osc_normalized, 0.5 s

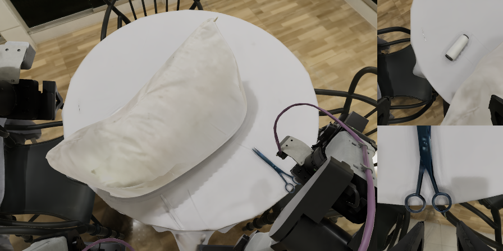R 215 -369 57, 4 -3 -100, 71 -70 5, 29. L 276 241 317, 49 0 -87, -3 -100 -1, 90. Camera 1 -67 771, 45 1 -89, 2 -100 0

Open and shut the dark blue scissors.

[-0.004, 0.000, 0.001, 0.004, -0.001, -0.004, 0.35, 0.000, 0.000, 0.000, 0.000, 0.000, 0.000, -1.00]
